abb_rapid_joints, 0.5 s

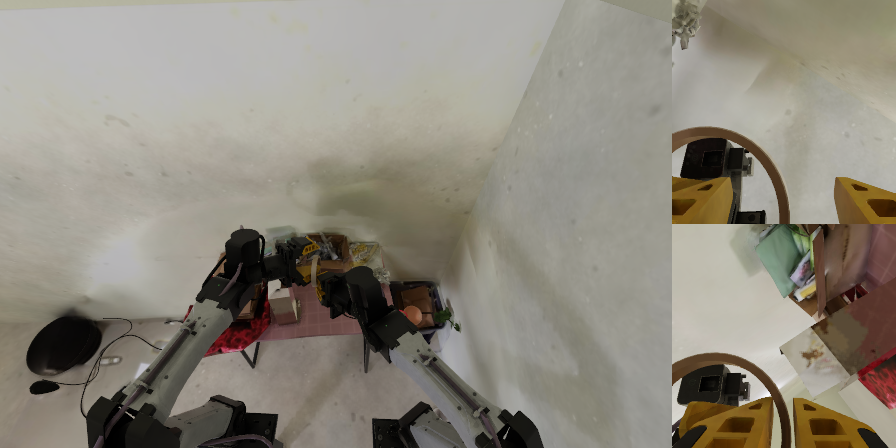R joints 34 65 49 -6 -13 107, 291 19 250, 61 70 -38, -52 -1 -86, 9. L joints -14 71 62 -14 43 -100, 325 29 311, 48 -83 -28, 50 0 87, 50. Camera -78 -51 879, 67 4 -74, 4 -100 -2
T_ROB_R: MoveAbsJ [34.5,65.3,48.6,-6.1,-12.8,106.8], vmax, fine, tool0;
T_ROB_R: g_MoveTo 8.7;
T_ROB_L: MoveAbsJ [-14.4,70.9,61.9,-13.5,43.2,-99.5], vmax, fine, tool0;
T_ROB_L: g_MoveTo 50.1;

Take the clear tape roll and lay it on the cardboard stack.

T_ROB_R: g_MoveTo 2.6;
T_ROB_L: MoveAbsJ [-14.5,70.9,61.8,-14.1,42.6,-99.8], vmax, fine, tool0;
T_ROB_L: g_MoveTo 37.1;
